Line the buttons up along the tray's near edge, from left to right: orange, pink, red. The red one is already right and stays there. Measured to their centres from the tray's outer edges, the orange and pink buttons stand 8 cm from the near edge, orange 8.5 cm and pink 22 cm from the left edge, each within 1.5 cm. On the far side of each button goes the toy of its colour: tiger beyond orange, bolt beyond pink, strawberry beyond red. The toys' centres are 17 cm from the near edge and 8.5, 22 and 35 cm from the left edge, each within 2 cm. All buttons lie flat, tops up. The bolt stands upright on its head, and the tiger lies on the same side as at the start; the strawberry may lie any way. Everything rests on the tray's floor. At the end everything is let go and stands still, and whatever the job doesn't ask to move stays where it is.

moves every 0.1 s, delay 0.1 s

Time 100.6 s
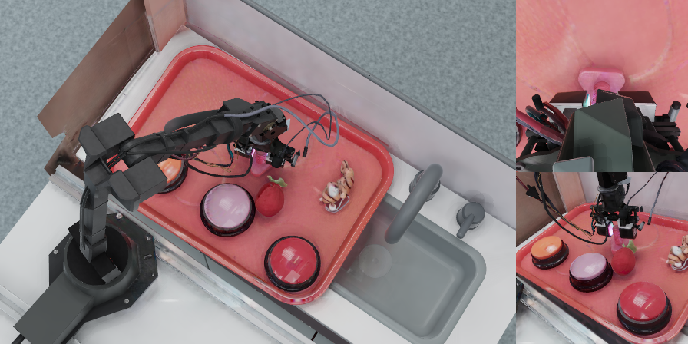C573 R502825355499600500405499530030

R503498497
R502498498
R502499499
hold
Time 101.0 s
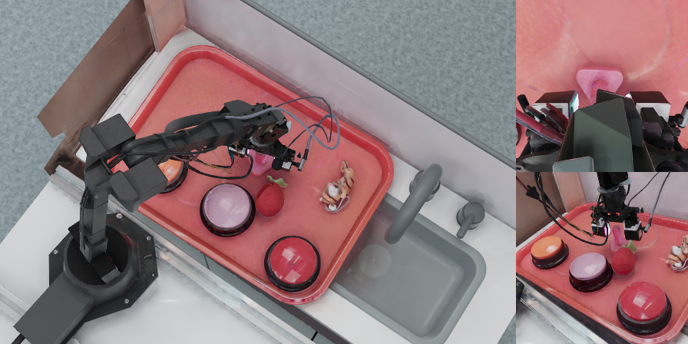C573 R503825355499600500405499532041

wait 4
R500482500
R501463501
R516461497501504499500
R532467494502508498500
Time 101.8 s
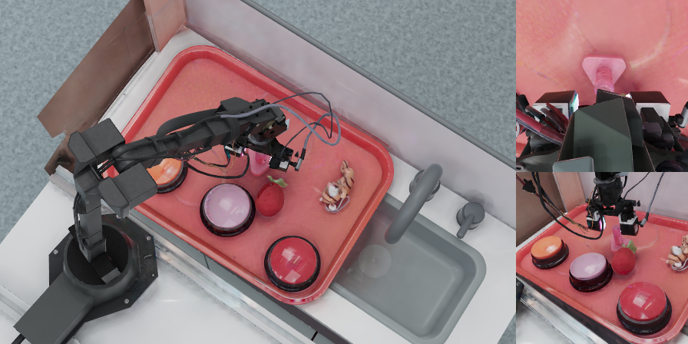C573 R502818354497600498406498533041

R537482489501509499500
R538494488501508499500
R533500489500507501500
R531502489500506501500
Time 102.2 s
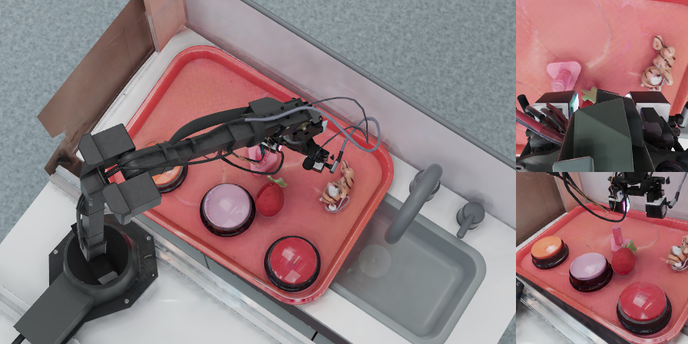C573 R516810351500600501410500543041

R530502490500505501500
R525502491500505501500
R520502492500504501500
R513501496
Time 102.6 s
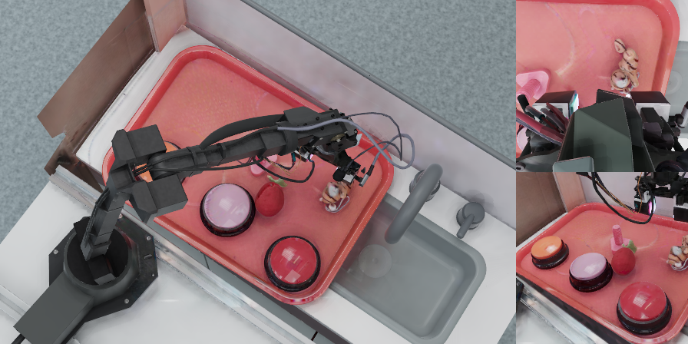C573 R527811347500600500414500550041

R510503497500501501500
R509504498500501500500
R508505498500502501500
R508505498
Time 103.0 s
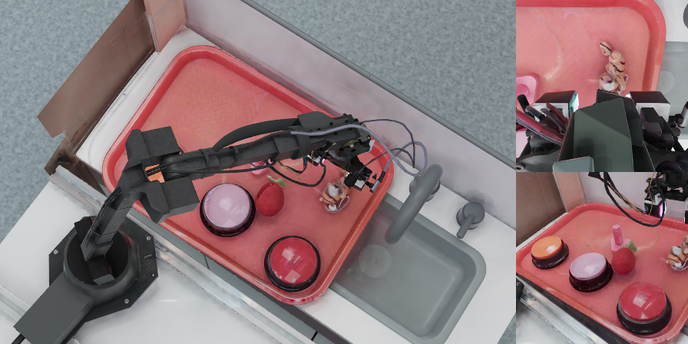C573 R531812346500600500415500552041

R508504498
R506503498501501500500
R507503499501502500500
R506502500
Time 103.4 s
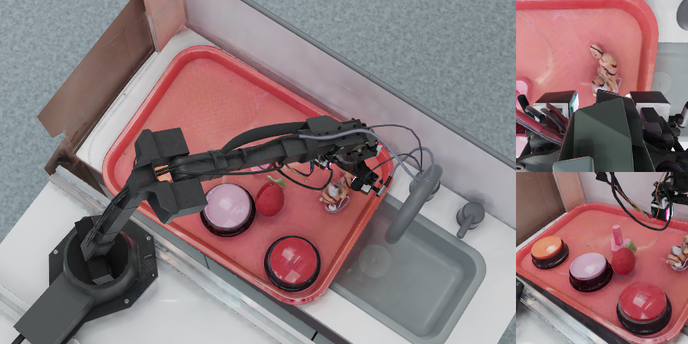C573 R533814345500600500416499554042

R503501500
R502500500
hold
R501499502
R501499502
R501499501
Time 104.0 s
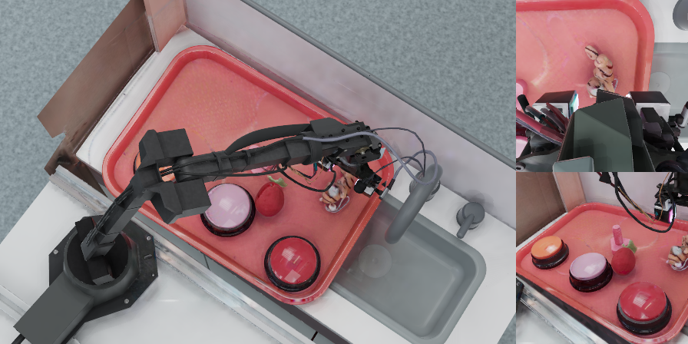C573 R534814345500600500416499555042

hold
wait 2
R500512500
R500522500
R499521500
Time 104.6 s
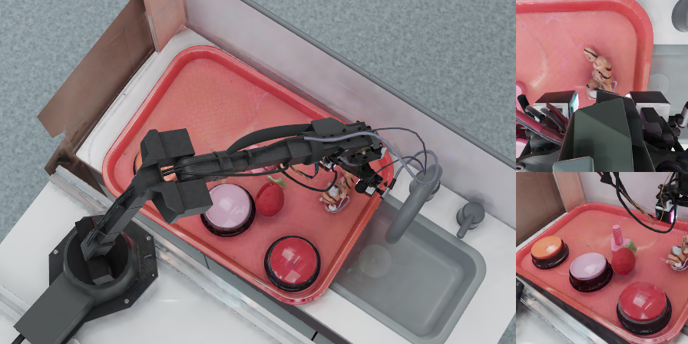C573 R535816345500600501416500555042

R498519499
R498517499
R497516499
R497513499
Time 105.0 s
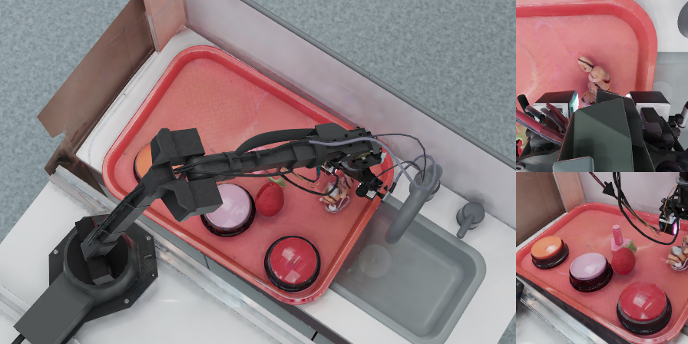C573 R536822345501600501416500555042

R497509499
R497508499
R498509499
R498510499
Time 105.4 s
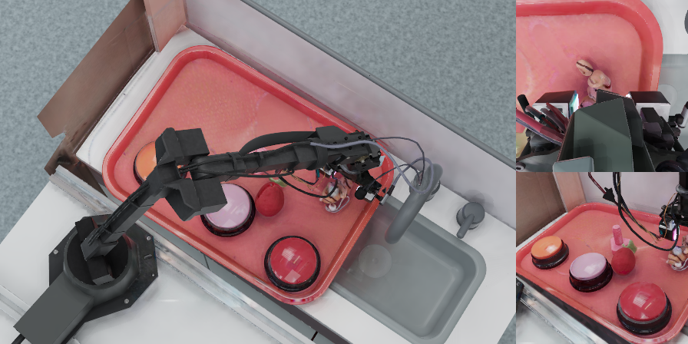C573 R536825345501600501416500555042

R497510499
R497508499
R497505499
R498503499
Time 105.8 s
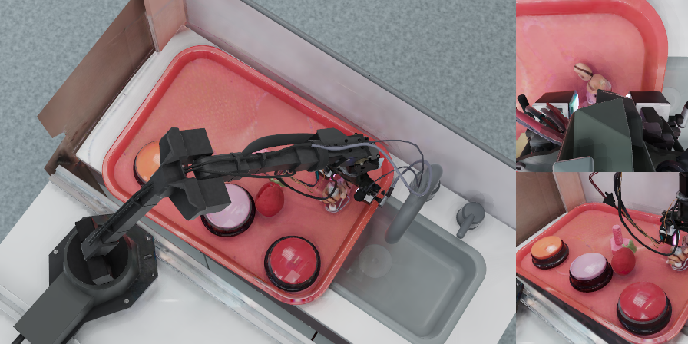C573 R536828345500600501416500555042

R498502500
R497503499
R498502499500500501460
R498502500499500501460
R499501500499500500473
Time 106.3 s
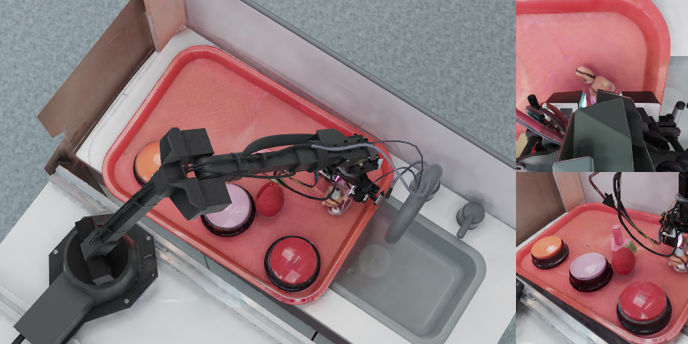C573 R536828345500600500416500555023

R499500500500500500483
R499500501500500500483
R500500500500500500483
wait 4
R499480502500503500490
R498461503500506500490
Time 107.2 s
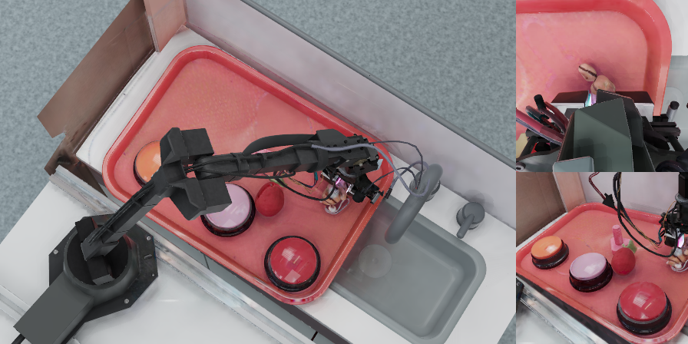C573 R535828345499600500417499555018

R488453509500509499490
R479452514501511497490
R472468520501508498490
R467485524500506499490
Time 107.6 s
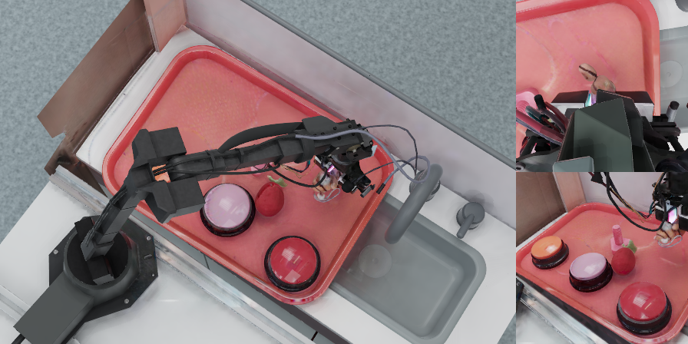C573 R530813346500600501427500568018

R470493521500505500490
R469495520501504500490
R467496520501506499490
R467496520500505499490
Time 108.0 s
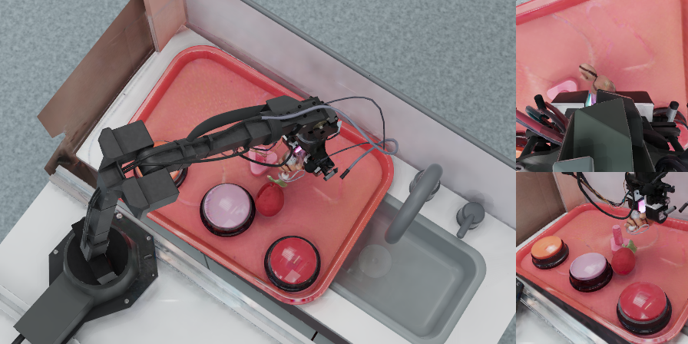C573 R517812353497600500435499576018

R466497521500504499490
R465497521501505499490
R466497520501505499490
R467497520501505499490
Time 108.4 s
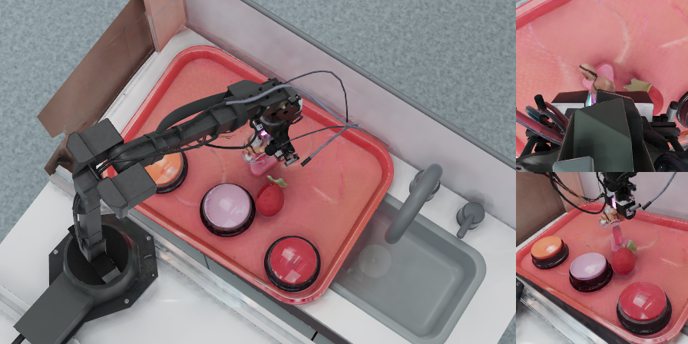C573 R504811359497600499445499584018

R465497520501505499490
R466497520501504499490
R466499520500504499490
R465502520500505499490
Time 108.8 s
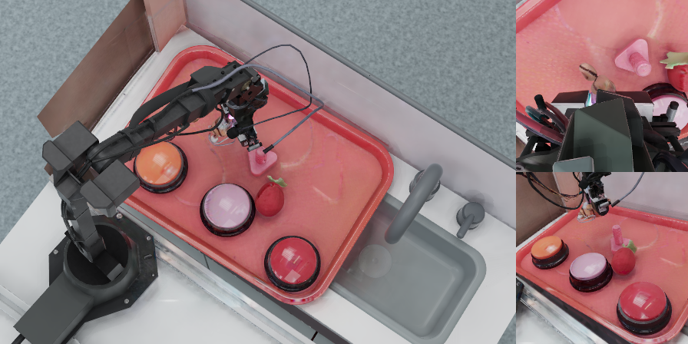C573 R492811365498600499456499590018

R466503518501503500490
R473514515501503500490
R480522511501504499490
R484524506499504500490
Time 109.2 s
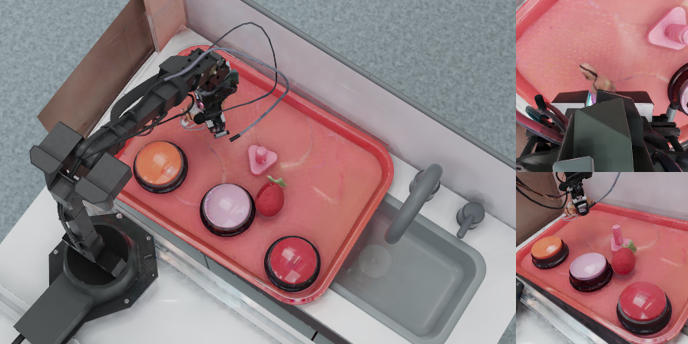C573 R482814371499600502465498593018

R486521504498503501490
R491512504
R495510502
R497512502501500500490
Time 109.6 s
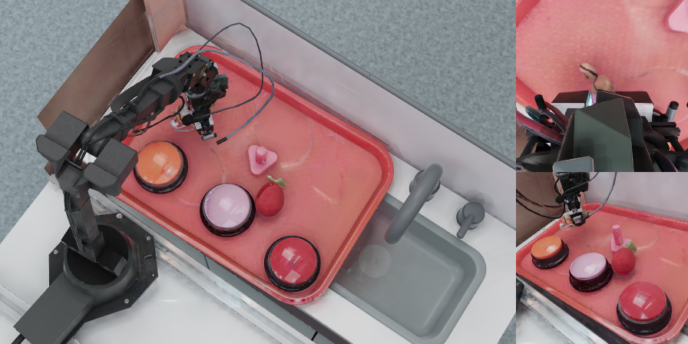C573 R478821373499600501469499595018

R497512501
R497510500499501500490
R497508501
R497508502
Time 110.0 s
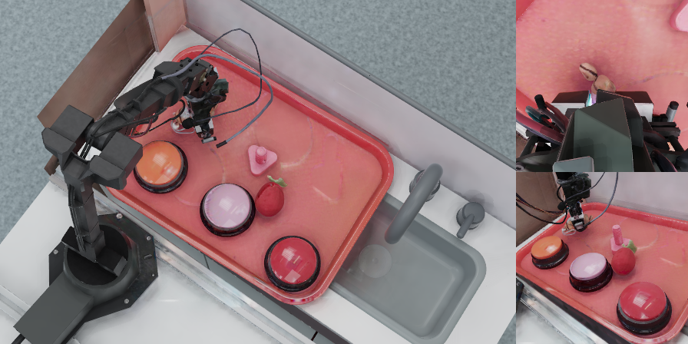C573 R478825373499600501471498596017

R498508501500500500490
R498508501
R498505501
R498502501
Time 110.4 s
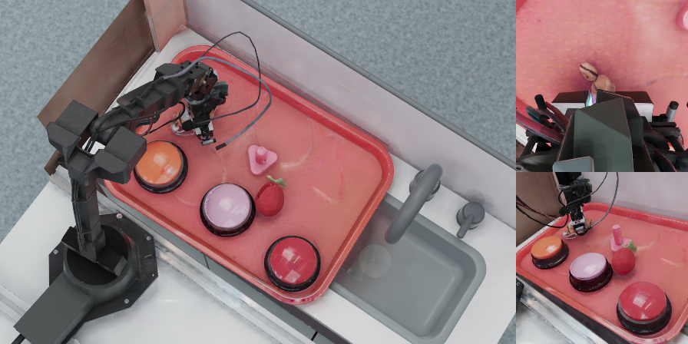C573 R478828373499600501471499596017

R498501501500500500526
R498501502500500500526
R498500501500499500519
hold
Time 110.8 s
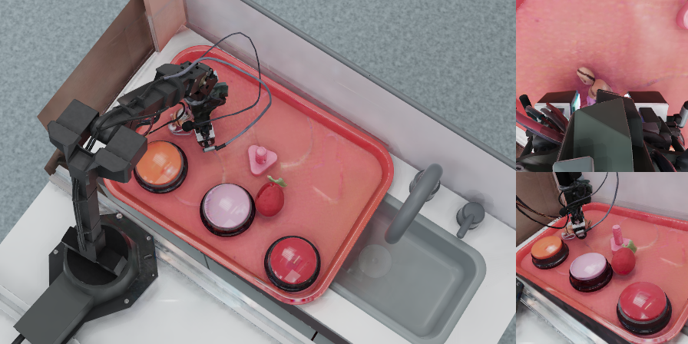C573 R478828373499600501472499596040

hold
hold
hold
hold
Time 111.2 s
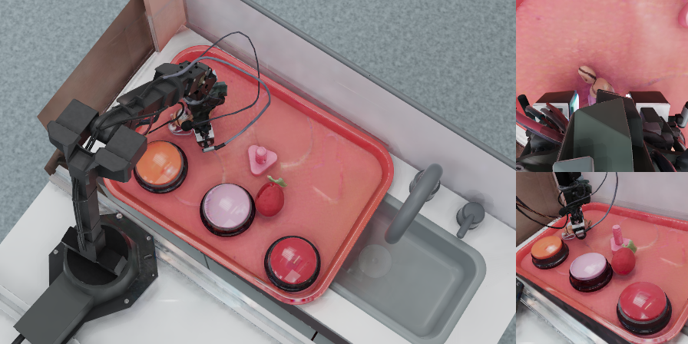C573 R477828373499600501471499596041

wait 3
R501481501
R501462502
R510453494501494499500
R520451489503488498500
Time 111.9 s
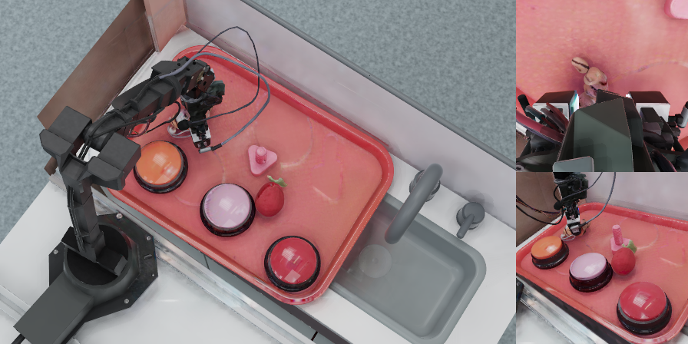C573 R476822371497600497469502595041

R525469479503489499500
R530487472503493499500
R528495469501495499500
R528497468500494500500
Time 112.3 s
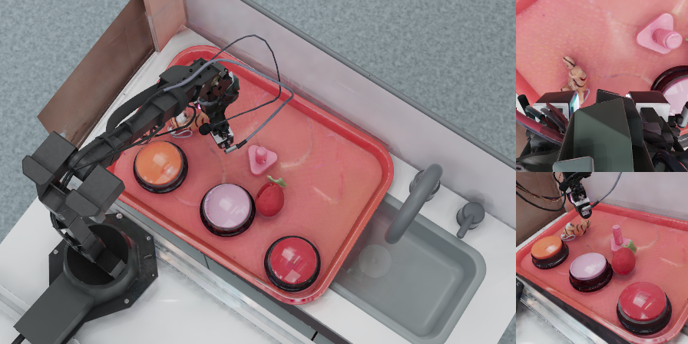C573 R484811364499600501450499587041

R529497469500493500500
R529498470500495500500
R528499470501495500500
R526500472500495500500
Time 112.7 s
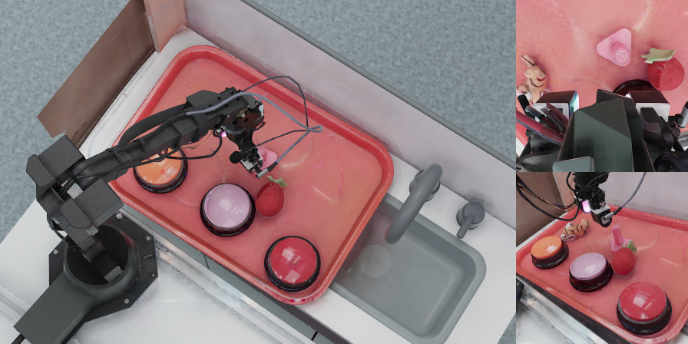C573 R494811354499600500437499578041

R524499475500497500500
R520498480500497499500
R513499487
R511501491501500500500
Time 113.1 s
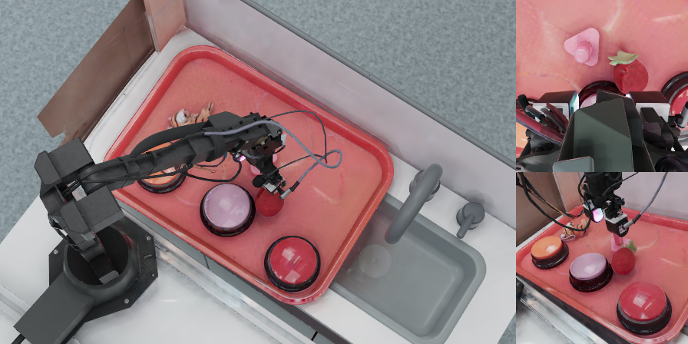C573 R501811346499600500431499572041

R512503491501498500500
R512503490500499500500
R510502492500499499500
R510501494
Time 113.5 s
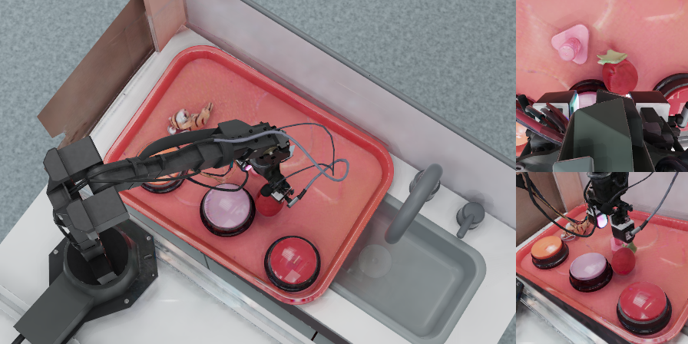C573 R503813343497600499428498569041

R510502494501499499500
R510502493
R510502493500500499500
R508500495
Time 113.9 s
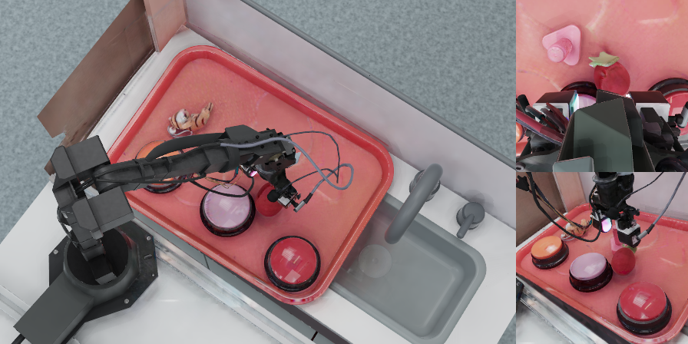C573 R505814341498600500426499567041

R506499497
R505498498
R505498498
R505498497
R505498497
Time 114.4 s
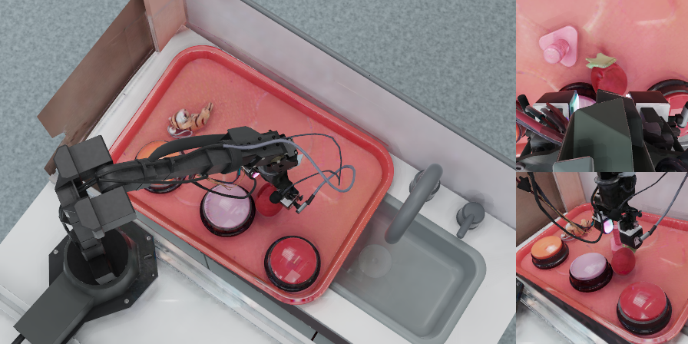C573 R506815341498600500425499567041

R503498499
hold
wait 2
R499511499
R498520499
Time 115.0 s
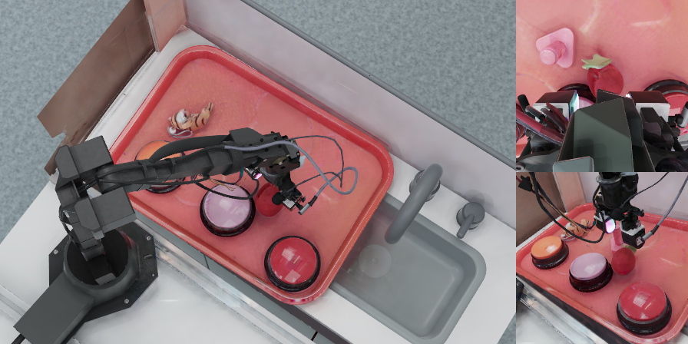C573 R507814341500600500426499567041

R496523498
R494520497
R494514498
R496512498
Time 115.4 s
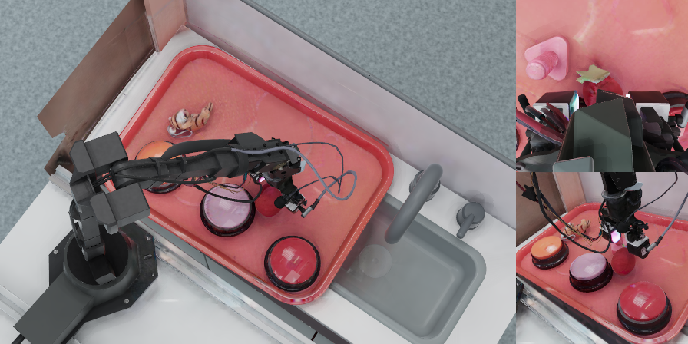C573 R508821341501600501426500567041

R496511498
R496510498
R496510498
R497510498
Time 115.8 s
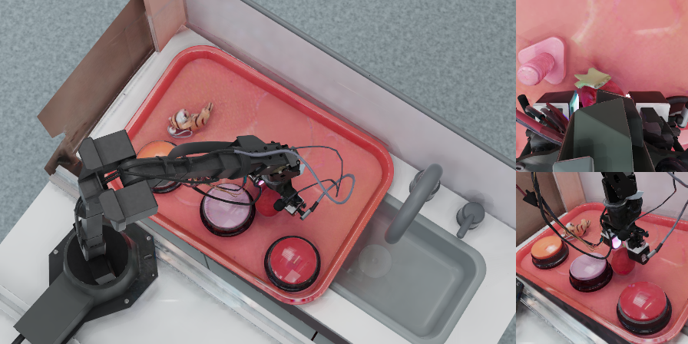C573 R508824341501600501426500567041

R496510499
R496508499
R496505498
R496503498
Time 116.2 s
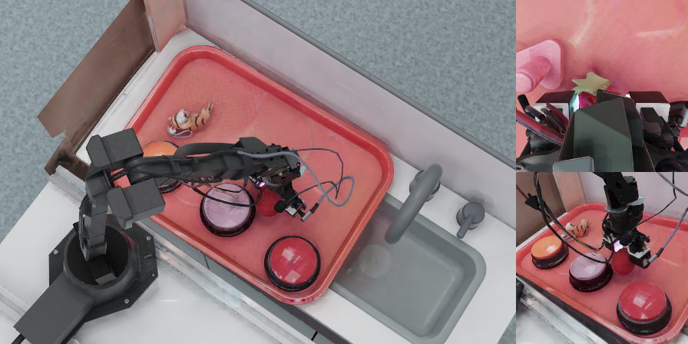C573 R508827341501600501426500567041

R495503498
R496503498
R496503499499500502485
R498501499500500501485
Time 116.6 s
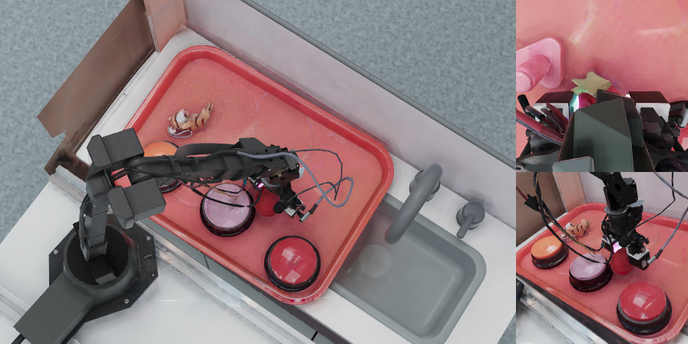C573 R507827341501600501426500567038

R498501499500499501491
R499501500500500501493
R499500499500501500493
R500500500500500500493
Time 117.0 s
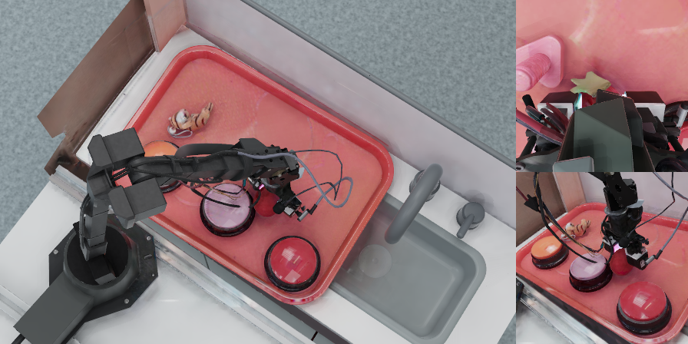C573 R507827341500600501426500567034

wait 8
R504496494
R508491488
R510480491500495500490
R510471496500489500490
R522472502501485498490
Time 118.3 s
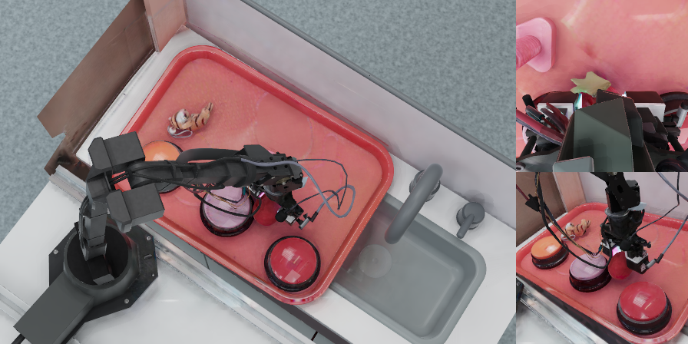C573 R507825337496600499422497562034

R532478503502484497490
R536489502501484498490
R536496502500485499490
R522500502500492500490
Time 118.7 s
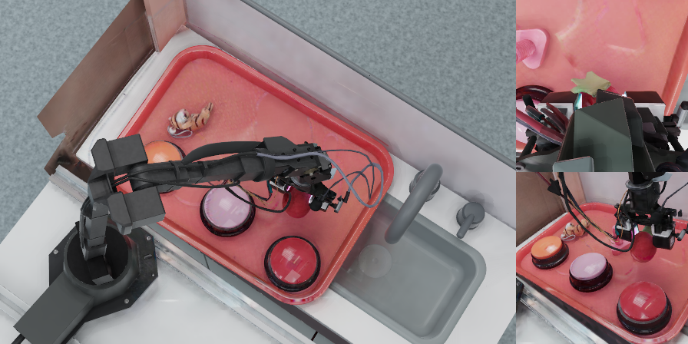C573 R519817338499600500409499540034

R519504501500493500490
R521506501500490500490
R522506501500491499490
R514504501500495500490
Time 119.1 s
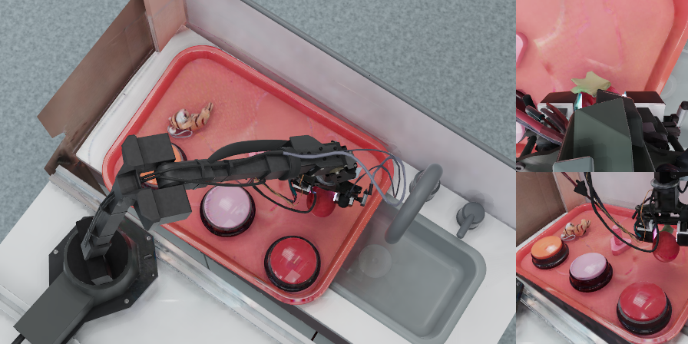C573 R527819339500600500404500528034

R508506500500497500490
R505508500
R503509501500498499490
R503507501
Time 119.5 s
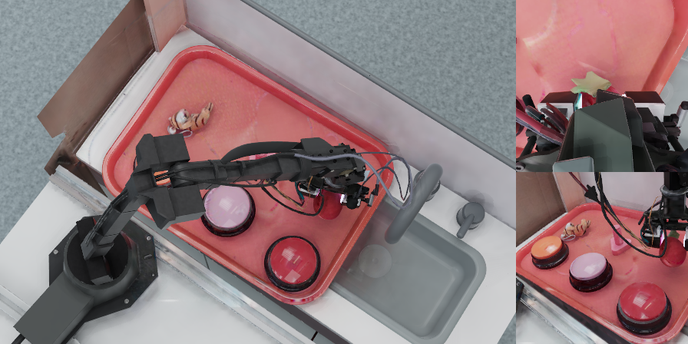C573 R529822339498600499403498524034

R503506501501498499490
R504507501
R503507500500498500490
R502505500
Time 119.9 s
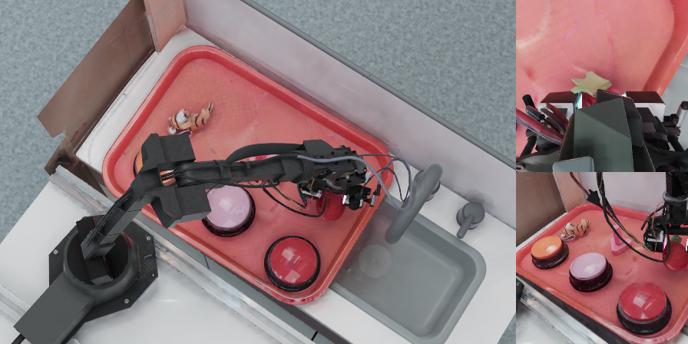C573 R530824339499600499402499522034

R502502501
R503499501
R503499501500500499514
R503499501500500499509
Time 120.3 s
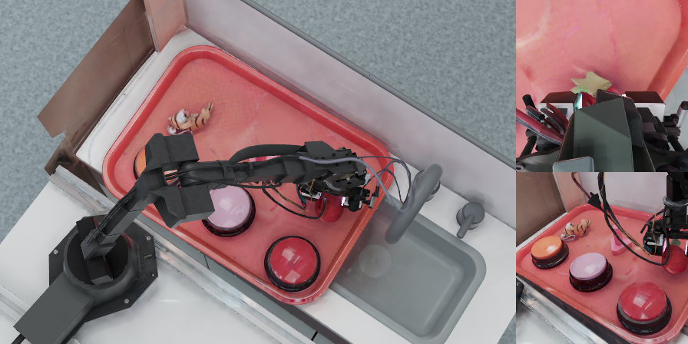C573 R530826339497600499402498521035

R502499501501500499506
R502498501
R502499500
hold
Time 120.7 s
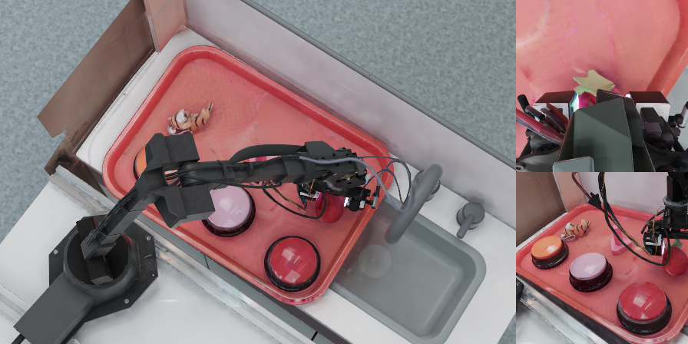C573 R530826339498600499402498521041

hold
hold
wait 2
R500499500500499500484
R501499501500500500484
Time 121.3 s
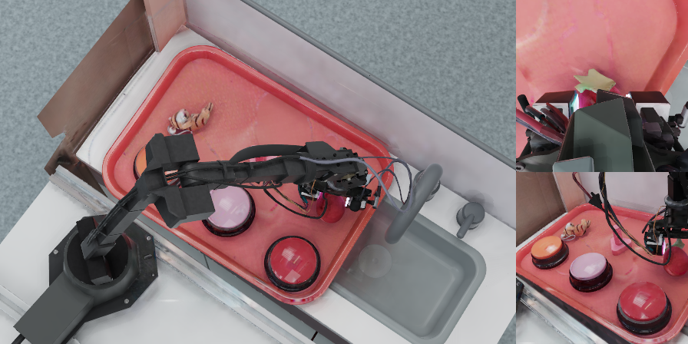C573 R530826339498600499402498520038

R500499501500500500491
R500499500
hold
hold
R500499500500500500514
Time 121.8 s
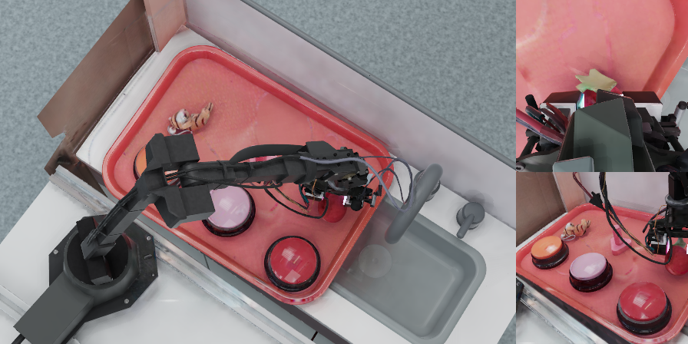C573 R531825339499600500402499520030

R501499501500500500513
R501499501500500500508
hold
hold
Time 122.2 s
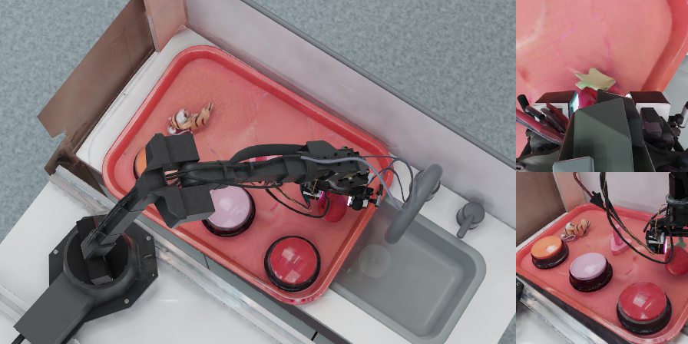C573 R531825339499600500402499520041

hold
R500481500
R499462499
R489453502500503499500
R481449506500507497500
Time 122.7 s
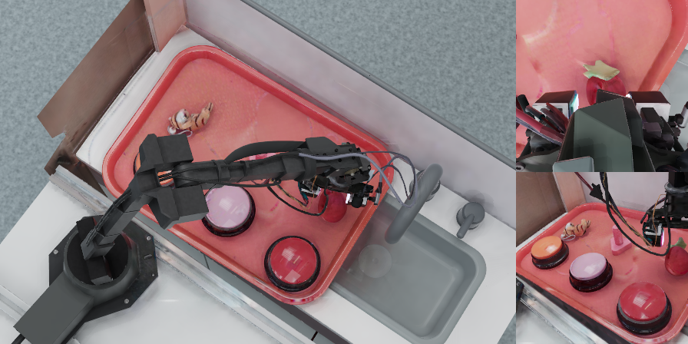C573 R530818339497600499402497521041

R472462507500506498500
R466476506500504499500
R463483507499503501500
R462487506499503501500
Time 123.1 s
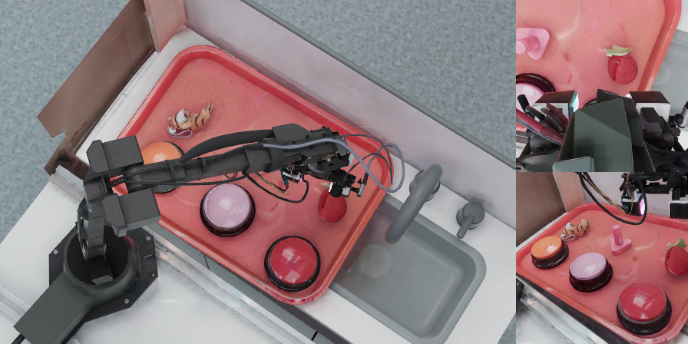C573 R521804339500600500405500532041

R461490507500503500500
R461491507500502500500
R462491506499502499500
R460492506499503500500
